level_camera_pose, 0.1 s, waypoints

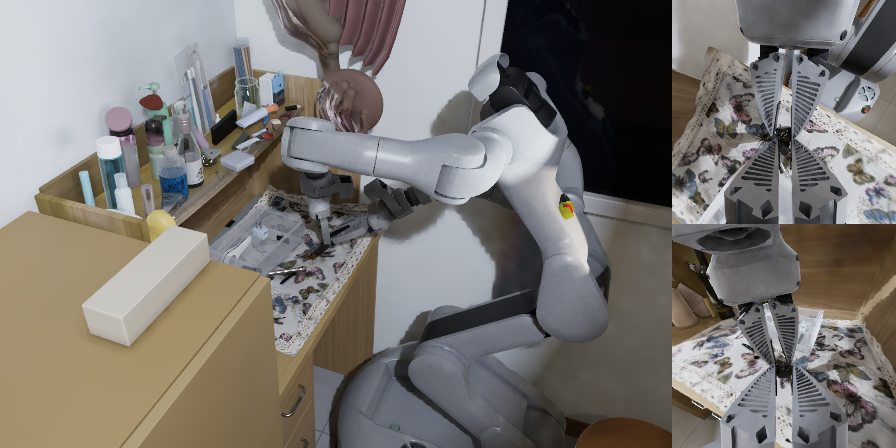R 2 1021 1435, -84 55 2, 3 1 100, 28. L -28 1022 1428, 11 98 16, 14 14 -98, 20. Camera 1090, 0 56 83, 100 0 0
R501755609416555502503501600028 L493755607511598516514514402020

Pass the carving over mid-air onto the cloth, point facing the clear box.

R501755609416555503503500600038 L493756607510598515514513402016
